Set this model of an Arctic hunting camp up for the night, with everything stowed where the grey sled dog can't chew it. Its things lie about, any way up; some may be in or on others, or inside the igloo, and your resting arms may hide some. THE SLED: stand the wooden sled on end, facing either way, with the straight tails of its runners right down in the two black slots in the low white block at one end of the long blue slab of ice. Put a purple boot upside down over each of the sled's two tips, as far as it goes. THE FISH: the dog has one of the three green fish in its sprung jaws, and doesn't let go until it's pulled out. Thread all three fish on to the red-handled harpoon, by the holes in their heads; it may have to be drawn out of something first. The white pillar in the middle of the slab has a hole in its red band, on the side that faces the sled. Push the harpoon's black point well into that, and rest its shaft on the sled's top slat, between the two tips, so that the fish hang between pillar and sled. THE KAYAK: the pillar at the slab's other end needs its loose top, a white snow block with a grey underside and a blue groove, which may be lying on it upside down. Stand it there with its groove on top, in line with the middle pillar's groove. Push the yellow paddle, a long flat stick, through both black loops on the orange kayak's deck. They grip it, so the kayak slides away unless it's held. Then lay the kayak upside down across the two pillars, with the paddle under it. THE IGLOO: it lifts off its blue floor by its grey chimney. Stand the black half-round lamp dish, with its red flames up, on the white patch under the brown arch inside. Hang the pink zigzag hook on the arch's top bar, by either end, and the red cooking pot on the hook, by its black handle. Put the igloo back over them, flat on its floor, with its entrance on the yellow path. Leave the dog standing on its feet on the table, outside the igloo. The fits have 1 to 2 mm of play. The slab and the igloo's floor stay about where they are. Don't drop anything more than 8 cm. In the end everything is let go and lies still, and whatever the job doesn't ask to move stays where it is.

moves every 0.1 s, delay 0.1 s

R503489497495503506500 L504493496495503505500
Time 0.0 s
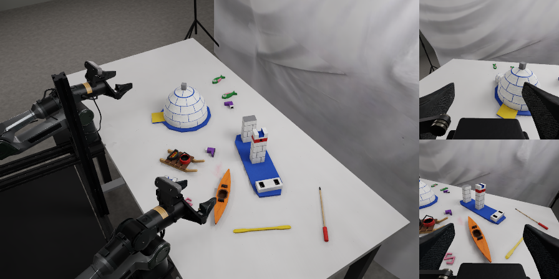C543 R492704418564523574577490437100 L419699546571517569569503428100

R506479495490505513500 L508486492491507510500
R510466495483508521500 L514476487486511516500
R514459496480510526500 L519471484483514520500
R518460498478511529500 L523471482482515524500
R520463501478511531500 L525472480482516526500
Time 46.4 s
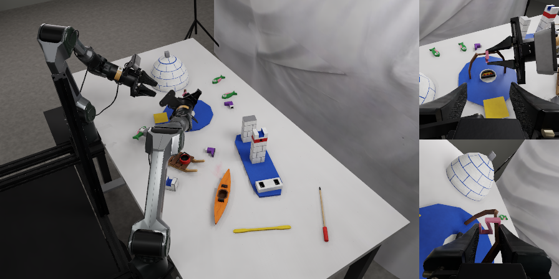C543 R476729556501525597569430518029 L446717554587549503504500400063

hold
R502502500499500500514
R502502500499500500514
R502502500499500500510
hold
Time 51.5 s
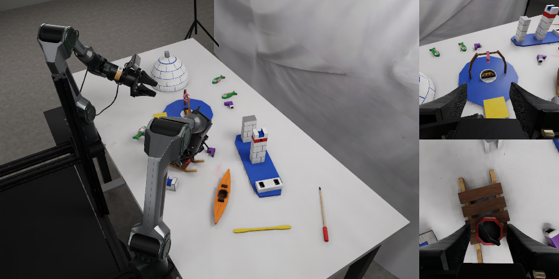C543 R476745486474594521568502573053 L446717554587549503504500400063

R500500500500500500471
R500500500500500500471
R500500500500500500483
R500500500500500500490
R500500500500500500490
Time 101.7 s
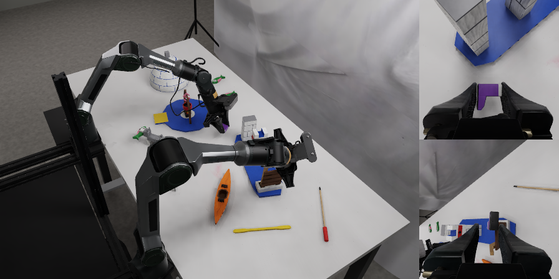C543 R556702446536571561519559421029 L511740515536591478445502417035

L467503423498536503490
L467504424498537502490
L466505424497538502490
L465506424496538502490
L464508425496538502490
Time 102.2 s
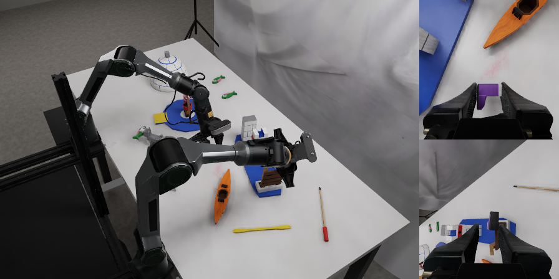C543 R556702446536571561519559421029 L501741484522590461411502454035

L462510430495537502490
L463509434495535501490
L470512451496527501490
L476516465496519502490
L484517482498511503490
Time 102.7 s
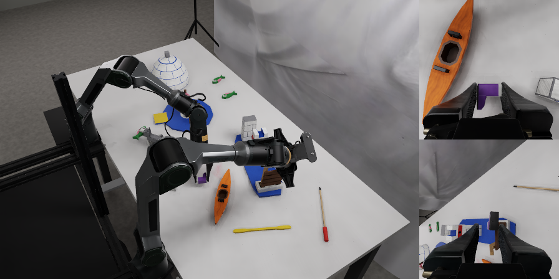C543 R556702446536571561519559421029 L489747459503587451400502497035

L490515494499505503490
L493509498499502502490
L495504499
L495502500
L494503501
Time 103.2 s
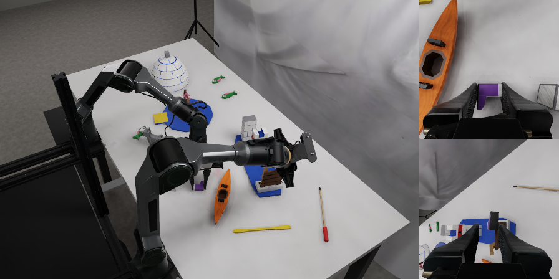C543 R556702446536571561519559421029 L489749458502587450400502500035

L493503501500500503490
L493503501500500503490
L494502501
L495501500
L496501500
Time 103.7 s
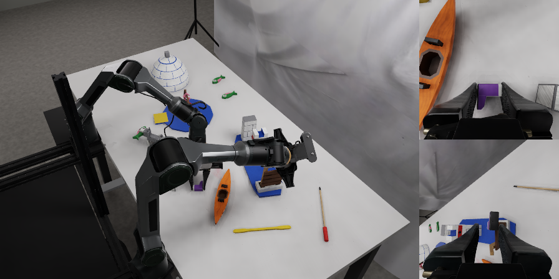C543 R556702446536571561519559421029 L488749458501587450400502500035

L497501500
L497500500
L497500500
hold
hold
hold
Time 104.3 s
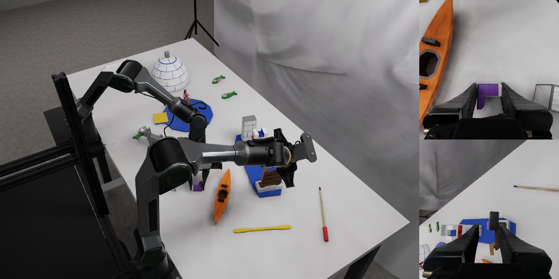C543 R556702446536571561519559421029 L487749458500587450400500501035

hold
R483501501499498505505 L500500500500500500515
R466502501498496509505 L500500500500500500515
R445512508496494518505 L501500500500500500510
R432524514494493524500
R427536521491494529500 L501487506
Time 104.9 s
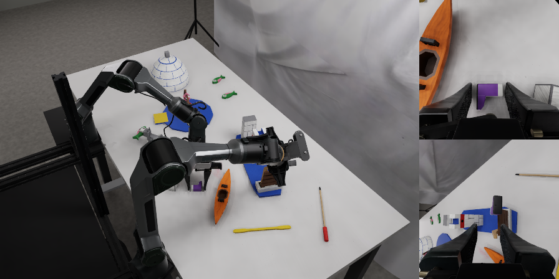C543 R540704448520578559514558420035 L486749458499587450400500501049

R427543524488494530500 L501474513
R430546525485495529500 L504464524501496498500
R432552524482496528500 L507459533502493496500
R432555518478497527500 L509458549505487494500
R431554514476498525500 L508459562507483492500
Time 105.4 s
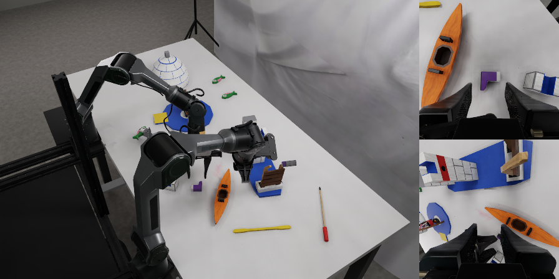C543 R516719458489589545503545411035 L488738467504587451400502495049

R431551507472498522500 L504459571508480491500
R430548502470498519500 L502460574509478489500
R439541496472499514500 L500465567508480489500
R448535492474499510500 L498470558508482489500
R468522493483500506500 L500481536505488493500
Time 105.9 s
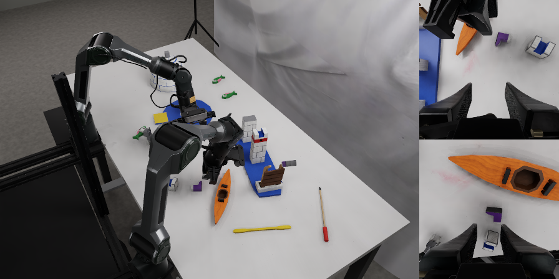C543 R490736461466593510500511401035 L486723493524590464405513471049

R484512494490501503500 L503489519503493495500
R494506496495501501500 L505495508502497496500
R496504496496501501500 L505496504501498497500
R496504496496501501500 L505496503501498497500
R496505496497500502500 L506495503501498497500
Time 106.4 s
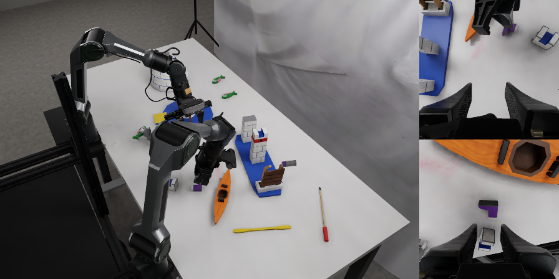C543 R487738460465594505499505400035 L485721497527591467407516467049

R497504497497500501500 L505496503501499497500
R497503498 L504497502
R498501499 L502498501
hold
hold
